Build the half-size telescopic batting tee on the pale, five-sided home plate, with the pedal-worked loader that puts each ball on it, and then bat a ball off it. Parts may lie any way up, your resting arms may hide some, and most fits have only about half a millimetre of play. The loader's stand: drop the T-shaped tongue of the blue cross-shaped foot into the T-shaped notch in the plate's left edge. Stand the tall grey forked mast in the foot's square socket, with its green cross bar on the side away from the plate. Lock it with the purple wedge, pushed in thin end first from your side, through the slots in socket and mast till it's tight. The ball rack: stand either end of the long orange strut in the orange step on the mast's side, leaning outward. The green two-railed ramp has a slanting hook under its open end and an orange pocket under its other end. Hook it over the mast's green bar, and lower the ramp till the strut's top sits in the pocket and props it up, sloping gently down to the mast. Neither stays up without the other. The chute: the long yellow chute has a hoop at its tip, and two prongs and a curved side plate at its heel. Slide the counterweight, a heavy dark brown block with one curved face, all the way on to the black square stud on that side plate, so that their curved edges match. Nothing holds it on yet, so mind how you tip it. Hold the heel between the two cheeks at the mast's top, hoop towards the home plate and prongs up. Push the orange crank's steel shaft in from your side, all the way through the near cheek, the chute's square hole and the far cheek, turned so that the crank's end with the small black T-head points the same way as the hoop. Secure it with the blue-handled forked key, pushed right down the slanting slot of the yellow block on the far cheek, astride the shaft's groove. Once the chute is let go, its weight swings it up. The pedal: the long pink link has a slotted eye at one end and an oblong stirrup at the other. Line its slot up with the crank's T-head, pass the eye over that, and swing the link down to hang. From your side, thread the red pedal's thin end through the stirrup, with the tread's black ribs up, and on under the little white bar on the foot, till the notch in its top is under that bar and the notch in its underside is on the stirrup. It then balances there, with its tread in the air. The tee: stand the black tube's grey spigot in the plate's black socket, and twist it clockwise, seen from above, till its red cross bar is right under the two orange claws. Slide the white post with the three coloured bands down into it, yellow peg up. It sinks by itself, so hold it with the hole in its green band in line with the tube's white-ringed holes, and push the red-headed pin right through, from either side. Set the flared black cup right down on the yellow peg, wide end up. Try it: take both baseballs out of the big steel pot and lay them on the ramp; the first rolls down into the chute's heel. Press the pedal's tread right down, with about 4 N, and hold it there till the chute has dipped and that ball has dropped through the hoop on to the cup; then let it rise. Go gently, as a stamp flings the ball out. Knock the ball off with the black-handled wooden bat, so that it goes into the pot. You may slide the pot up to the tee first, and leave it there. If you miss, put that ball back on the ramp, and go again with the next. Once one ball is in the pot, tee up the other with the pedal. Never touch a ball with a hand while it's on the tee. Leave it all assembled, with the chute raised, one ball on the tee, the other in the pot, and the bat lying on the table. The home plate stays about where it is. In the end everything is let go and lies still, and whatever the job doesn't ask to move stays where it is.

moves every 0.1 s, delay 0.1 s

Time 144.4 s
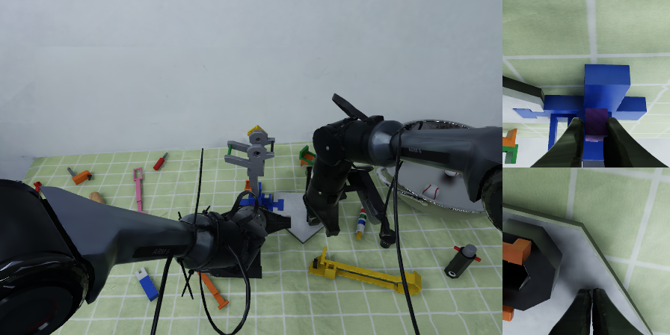C545 R523635343490599509515510402000 L493630346506570571400501507012

R502522494496499498500
R502522494497500499500
R502522494496499499500
R502522495496499498500
R502522495497499498500 L500500500501501500490
R502523494496500499500 L500500500503501500490
R502523494496500499500 L500501501504501500490
R502523495497499498500 L500501501504501499490
R503523494496499498500 L500500502503501499490
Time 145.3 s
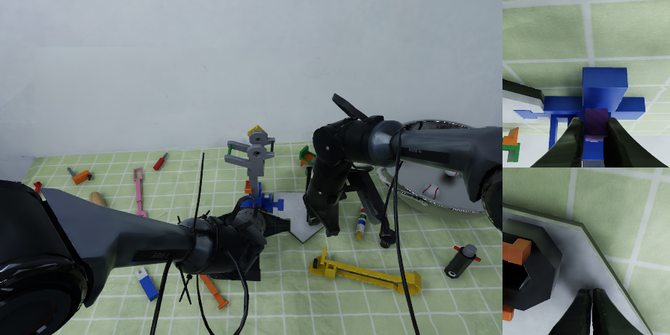C545 R523635343490599509515510402000 L492630345506568573400500508012

R502523494496500499500 L501500503
R502523495497500499500 L501500504
R503523495497499498500 L501499504
R502523494496499498500 L501499504
R502523494496500499500 L501499505
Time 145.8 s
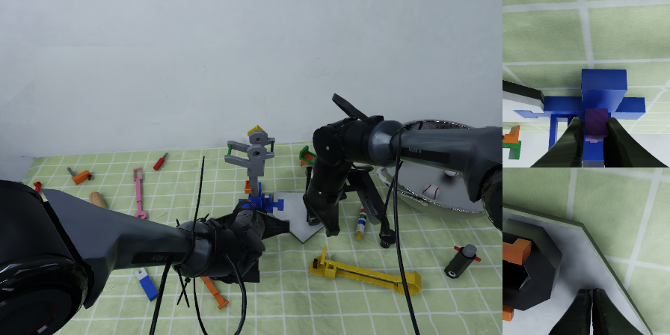C545 R523635343490599509515510402000 L492630345507567574400501509012

R502524494496500499500 L501499505
R503524495497499498500 L501499506
R502524495497499498500 L501499506
R502524494496500499500 L501499506
R503524494496500499500 L501499506
R503524495497499498500 L501499505
R502524494496499498500 L501499504
R502524494496500499500 L501499503
R502524494497500499500 L501499502
R502524495497499498500
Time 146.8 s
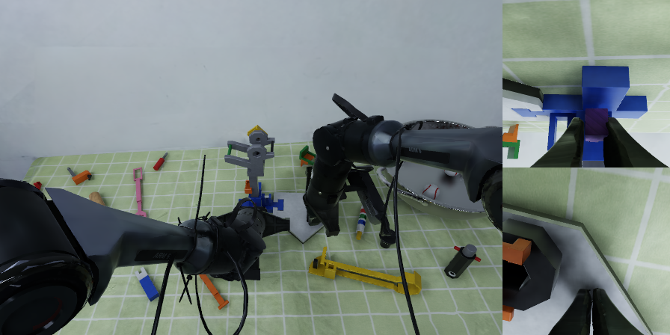C545 R523635343490599509515510402000 L492630346507567574400501509012

R503524495496499498500
R502524494496500499500
R502524494496500499500
R503524495497499498500 L501500501
R502524495496499498500 L501500502
R502523495496500499500 L501499502
R502523494497500499500
R502524495497499498500 L501500501
R503524495496499498500
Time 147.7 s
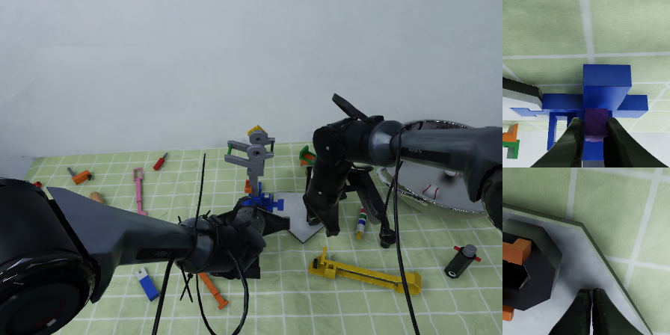C545 R523635343490599509515510402000 L492630347507567574400501509012

R502523494496500499500
R502523495497500499500
R503523495496499498500
R502523494496499498500
R502523494496500499500
R502524494496500499500
R503524495497499498500
R502525495496499498500
R502525494496500499500 L501500501501500500490
R502525494496500499500
R503525494496499498500
R503525494496499498500
R503526494496500498500
R503526494496500498500
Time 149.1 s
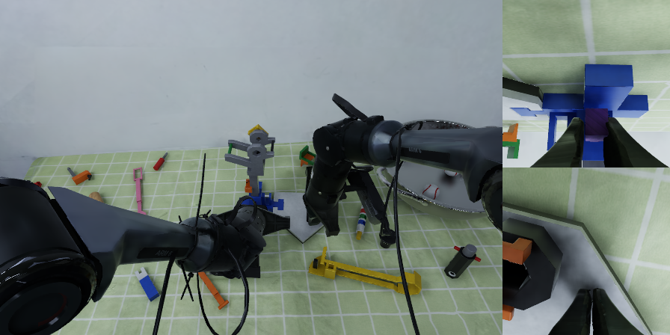C545 R523635343490599509515510402000 L493630347507566574400501509012

R503526494496499498500
R503526494496499498500
R503526494496499498500
R503526494496499498500
R503527494496499498500
R503527494496499498500 L500500500500500500514
R503527494496499498500 L500500500500500500514
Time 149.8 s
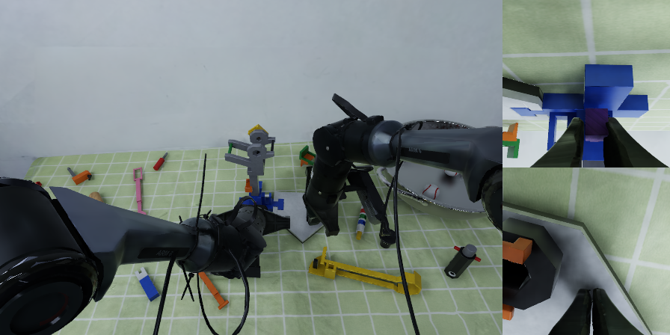C545 R523635343490599509514510402000 L493630348507566575400501509013

R503527494496499498500 L500500500500500500511
R503527494496499498500 L499503497
R503527494496499498500 L499504496
R503527494496499498500 L499504496
R503527494496499498500 L499504497
R503527494496499498500 L499503497
R503527494496499498500 L499503497
R503527494496499498500 L500503497
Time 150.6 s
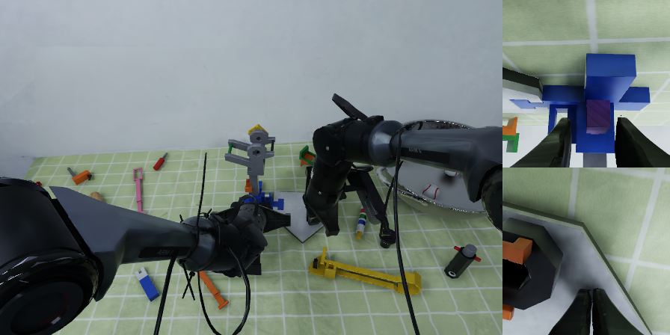C545 R523635343490599509514510402000 L493629348507565576400501509025

R503527494496499498500 L500502498
R503527494496499498500
R503527494496499498500
R503527494496499498500
R503527494496499498500
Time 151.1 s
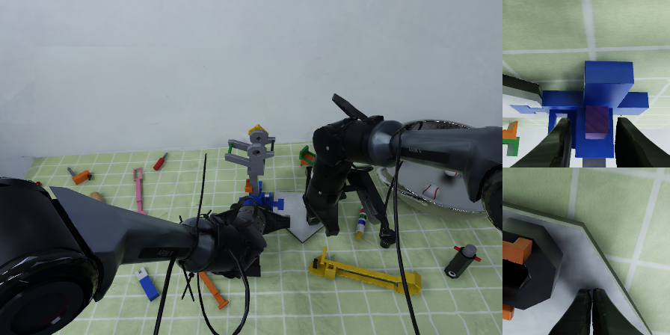C545 R523635343490599509514510402000 L493630348507566575400501509025

R502518495497500499500 L500500500500500500540
R502509496 L500500500500500500540
R501502497499500499500 L500500500500500500528
R500495498 L500500500500500500509
R501495498 L501500503
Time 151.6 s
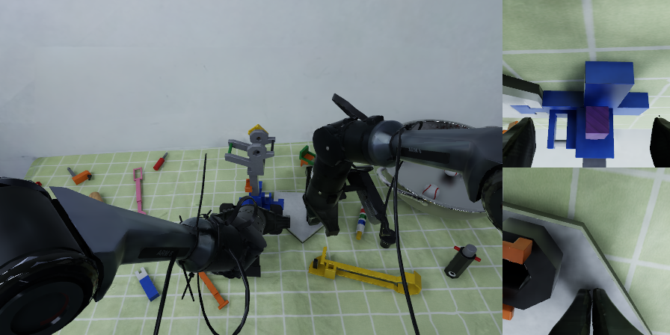C545 R523635343490599509515510402000 L493630348507566575400501509066

R500496498 L502500506499501500500
R500496499 L504501512498501500500
R500496500 L505500517498501501500
R500496500 L505499515
R500496500 L504499513499501501500
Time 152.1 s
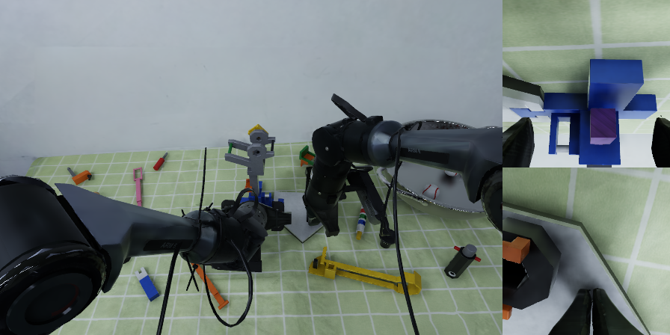C545 R523635343491599509515510402000 L494631350508567574400501510067

R500497500 L504499512499501500500
R500498500 L504499513499502500500
L504499513
L503499510
L503499510499501500500
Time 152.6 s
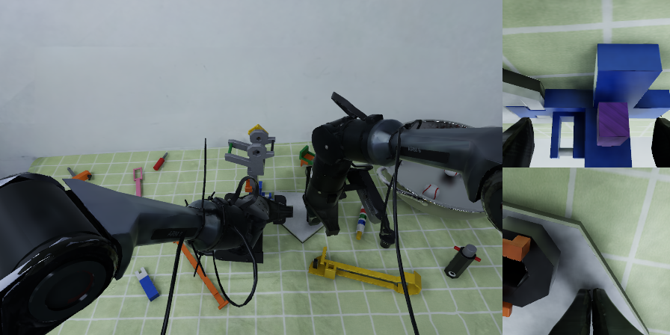C545 R523634343491599508515509402000 L495631354508569572401500511067

L503498511
L503498509
L502498507
L501498505
L501497505
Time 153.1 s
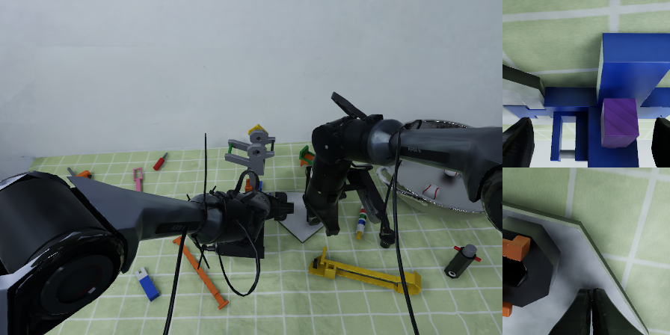C545 R523634343491599508515509402000 L495632356508570571401500512067

L501497505
L501497504
L501498503
L501499502
hold
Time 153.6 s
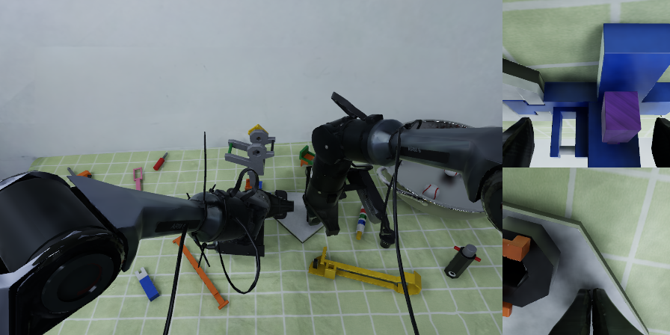C545 R523634343491599508515509402000 L496631357509570571401500512067

hold
hold
hold
L500500500500500500460
L500500500500500500460
L500500500500500500460
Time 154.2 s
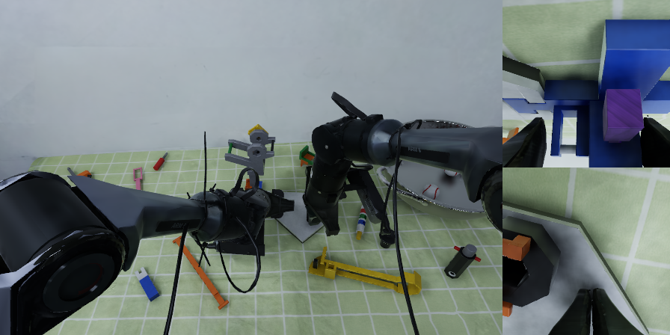C545 R523634343491599508515509402000 L496631357509570571401500512050

L499500500500500500460
L499500500500500500460
L499500500500500500460
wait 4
L499500497500499500490
L499500495500498500490
L498500492500497500490
L498500489500496500490
L496500488500494500490
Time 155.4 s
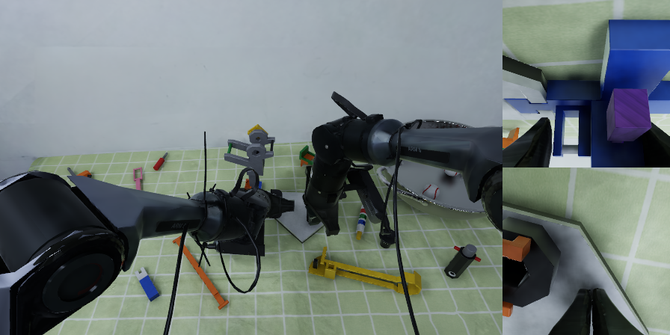C545 R523634343491599508515509402000 L496631357509570571401500511047

L496500486500494501490
L497500488500496501490
L498500488500496501490
L499500488500496501490
L499500488500497501490
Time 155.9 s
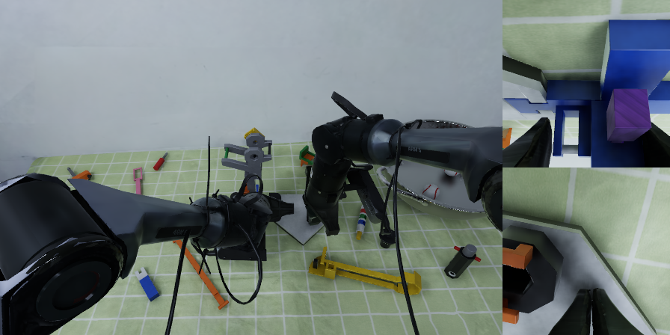C545 R523634343491599508515509402000 L495631354505570572400500506047

L499499488
L500499490
L500500492
L501499493
L501499493
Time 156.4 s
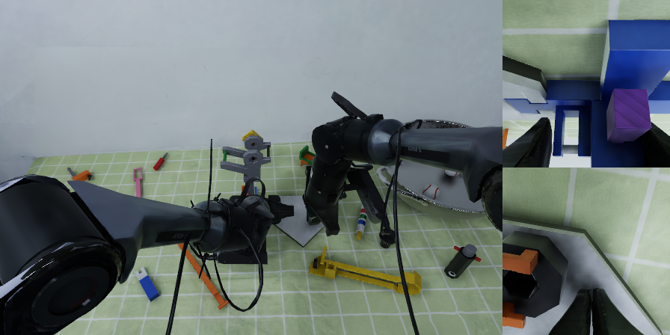C545 R523634343491599508515509402000 L494631353503570572400500504047

L501499493
L501499494
L502499496
L502499498
L502499499
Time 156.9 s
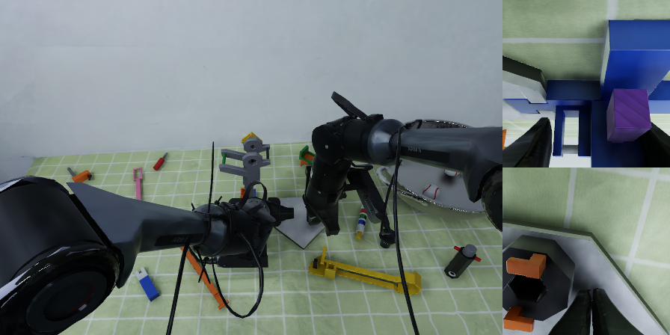C545 R523634343491599508515509402000 L494631351502570572400500502047

L502499500
L502499500
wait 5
L501500500500500500520
L501500500500500500520
L501500500500500500517
L497501503
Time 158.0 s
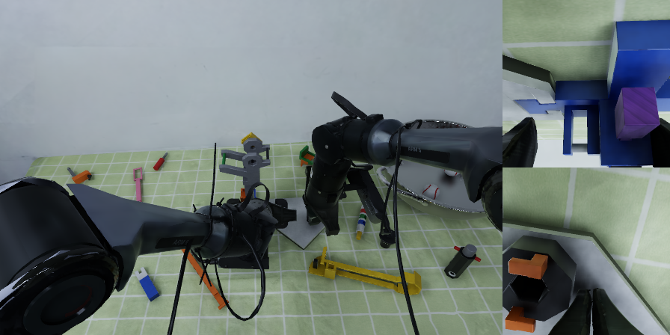C545 R523634343491599508515509402000 L495631350503570572400499505064

L496501504500497498500
L496501503500497498500
L497501502
L498501502
L498501502
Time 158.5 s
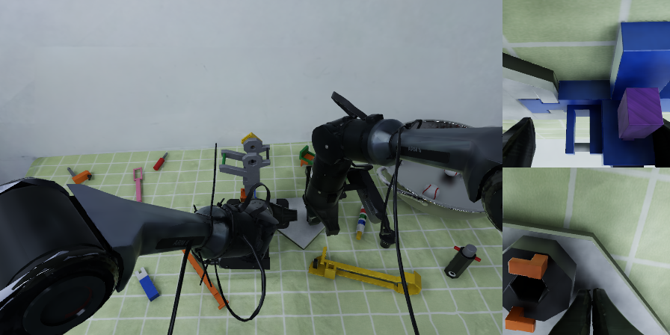C545 R523634343491599508515509402000 L495631350503570572400500504066

L499501502
L499501501
hold
hold
hold
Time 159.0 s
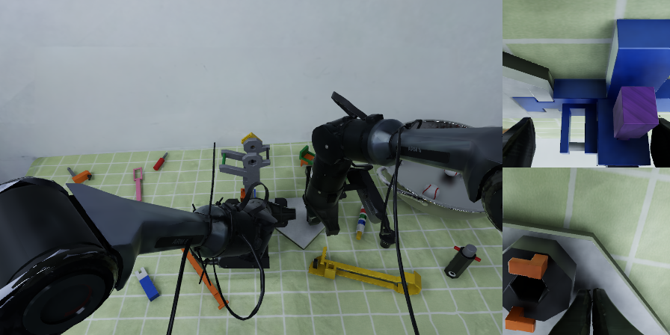C545 R523634343491599508515509402000 L495631351503570572400500503066

L500496496
L500491492
L500482483
L498475476
L500474469499499499500
L501476467499499497500
L504482464497496491500
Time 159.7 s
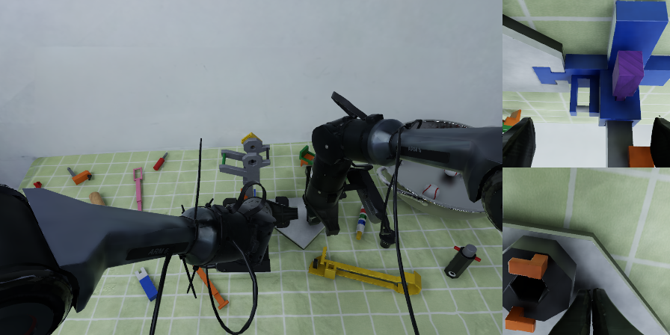C545 R523634343491599508515509402000 L495623344504569572400503503066

L506487462496494485500
L504491463495490481500
L502492464495488478500
L498492467495487478500
L494491470494486479500
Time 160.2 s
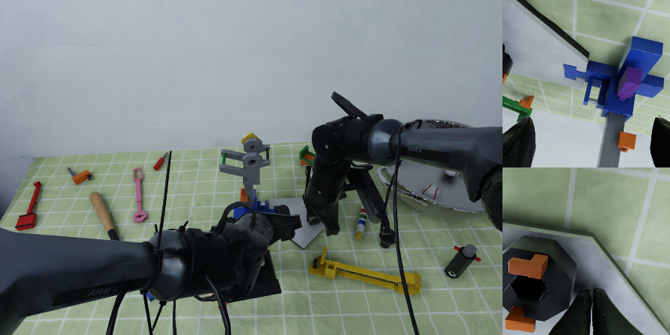C545 R523634343491599508515509402000 L496617331511571570403524491066

L490490475495485480500
L487490477495484481500
R500494501 L483492479495483482500
R500489501501500501500 L480493481494482482500
R499475501503499501500 L477493484495481483500
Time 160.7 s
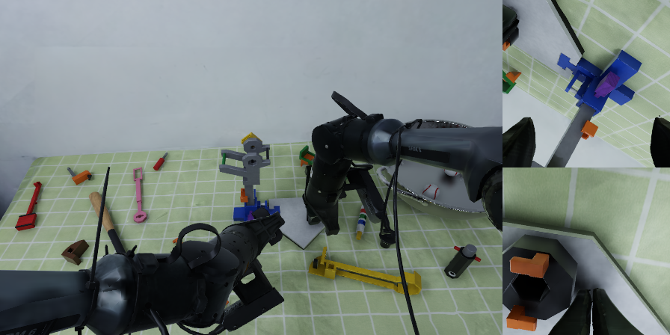C545 R523633343491599509515510402000 L491613323515571569417547470066

R497464501504498502500 L474493486495480484500
R494458501506495502500 L475495489496481486500
R491456501508492503500 L475496491496483489500
R490457500510490503500 L475497492496483490500
R494472499507493502500 L482498495498488494500
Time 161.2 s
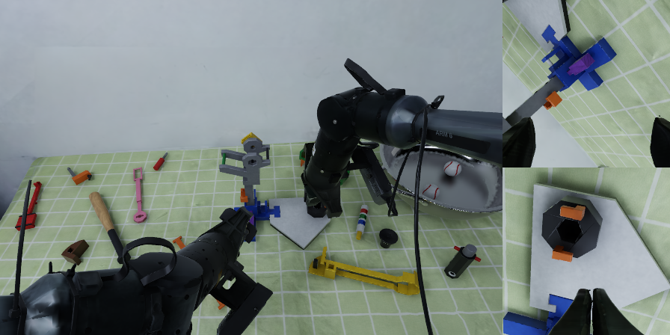C545 R520618344486598517518519404000 L483610318514571569438560450066

R494472498507493501500 L482499495498488494500
R493468497508491501500 L480498494498487493500
R492461496510489502500 L476498494497485492500
R494470497508492501500 L480499495498488494500
R494469496508492501500 L480500494498488494500
